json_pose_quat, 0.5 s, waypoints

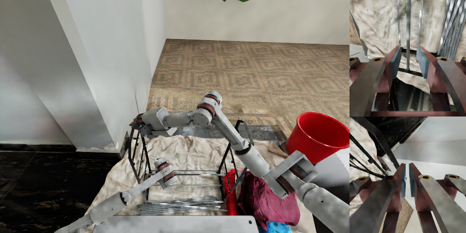R 535 157 581, 43 70 -57, 30 49 82, 6. L 516 82 224, 33 9 -94, -94 -1 -33, 27. Base. Camera 113 1 1051, 71 0 -71, 0 -100 0
{"right": {"position": [0.535, 0.157, 0.581], "rotation": [0.128, 0.243, 0.852, 0.445], "gripper": 0.006}, "left": {"position": [0.516, 0.082, 0.224], "rotation": [0.149, -0.704, 0.689, -0.088], "gripper": 0.027}, "base": [0.000, 0.000, 0.000]}

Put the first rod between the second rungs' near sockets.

{"right": {"position": [0.532, 0.136, 0.596], "rotation": [0.128, 0.246, 0.852, 0.445], "gripper": 0.030}, "left": {"rotation": [0.149, -0.705, 0.688, -0.088], "gripper": 0.028}}
